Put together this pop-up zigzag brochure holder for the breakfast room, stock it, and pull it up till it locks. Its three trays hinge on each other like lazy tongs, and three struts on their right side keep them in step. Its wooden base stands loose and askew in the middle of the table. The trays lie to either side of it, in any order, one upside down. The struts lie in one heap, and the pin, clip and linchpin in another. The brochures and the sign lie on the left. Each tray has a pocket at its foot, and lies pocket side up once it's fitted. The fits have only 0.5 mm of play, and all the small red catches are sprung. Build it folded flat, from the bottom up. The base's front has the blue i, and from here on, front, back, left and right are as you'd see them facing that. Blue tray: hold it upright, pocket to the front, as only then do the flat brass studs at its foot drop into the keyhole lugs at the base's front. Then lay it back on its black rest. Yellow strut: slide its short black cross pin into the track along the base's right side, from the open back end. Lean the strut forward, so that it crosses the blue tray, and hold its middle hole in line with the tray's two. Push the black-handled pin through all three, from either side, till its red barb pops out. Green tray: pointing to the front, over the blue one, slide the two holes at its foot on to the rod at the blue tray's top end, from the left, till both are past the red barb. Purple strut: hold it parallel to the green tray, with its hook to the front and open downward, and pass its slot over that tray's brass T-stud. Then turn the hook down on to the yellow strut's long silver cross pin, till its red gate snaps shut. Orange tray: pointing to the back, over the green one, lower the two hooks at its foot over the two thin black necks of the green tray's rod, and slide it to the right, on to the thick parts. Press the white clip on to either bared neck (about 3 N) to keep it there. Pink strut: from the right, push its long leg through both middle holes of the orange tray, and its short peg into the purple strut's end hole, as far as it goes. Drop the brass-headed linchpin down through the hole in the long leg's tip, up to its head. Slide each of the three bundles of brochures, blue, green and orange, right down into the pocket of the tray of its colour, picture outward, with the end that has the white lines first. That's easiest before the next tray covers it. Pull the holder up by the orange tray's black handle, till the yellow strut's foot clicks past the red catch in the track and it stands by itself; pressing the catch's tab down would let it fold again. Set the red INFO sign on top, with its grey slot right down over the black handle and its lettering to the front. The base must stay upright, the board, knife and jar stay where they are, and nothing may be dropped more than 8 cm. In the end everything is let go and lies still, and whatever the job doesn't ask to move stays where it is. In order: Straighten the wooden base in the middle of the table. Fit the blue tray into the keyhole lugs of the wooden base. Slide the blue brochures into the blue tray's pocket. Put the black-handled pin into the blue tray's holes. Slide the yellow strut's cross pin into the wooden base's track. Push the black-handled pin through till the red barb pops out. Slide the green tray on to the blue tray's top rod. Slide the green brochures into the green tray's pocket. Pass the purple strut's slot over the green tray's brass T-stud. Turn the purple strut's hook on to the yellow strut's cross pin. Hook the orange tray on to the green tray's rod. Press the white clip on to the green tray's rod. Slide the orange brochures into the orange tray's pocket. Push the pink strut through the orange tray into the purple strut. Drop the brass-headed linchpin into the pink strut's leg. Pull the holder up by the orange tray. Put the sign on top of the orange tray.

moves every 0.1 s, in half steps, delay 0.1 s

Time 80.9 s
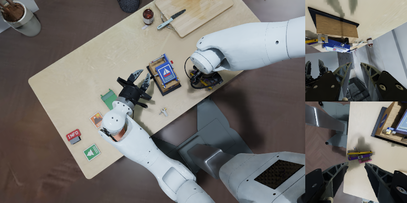C581 R557691307523597508427512567041e596573289 L492682311547529583415488552022e519676206

R521512489510462492500e497494495 L486492507504510474500
R518514486508464494500 L488494505503510480500
R518514486509462496500 L491492504504508484500
R519512488509462496500 L493496502502504492500
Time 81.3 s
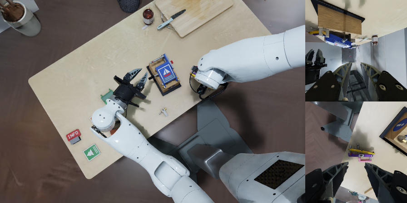C581 R560693306523595519413511549041e594571287 L490681312556520580418499557022e514673209

R522512487510462494500 L496498501
R519512488509462496500
R521514489509464496500
R523514489511464498500
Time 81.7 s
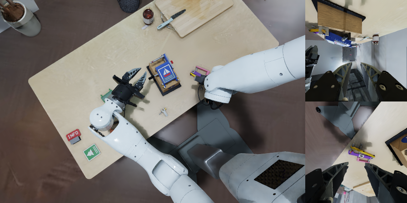C581 R564696304517593533403511521041e592569284 L490680312557519580419500558022e513672211

R523514489511462498500
R526512488509462498500
R523512489510464500500e495500497
R523514489510464500500e494504501
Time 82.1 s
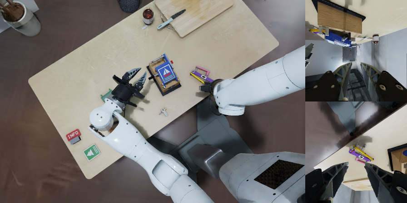C581 R567698303506589545401509495041e590568281 L490680312557519580419500558022e513672211

R524518485510464500500
R524516485510464502500
R527516484510462502500
R528516486511464505500
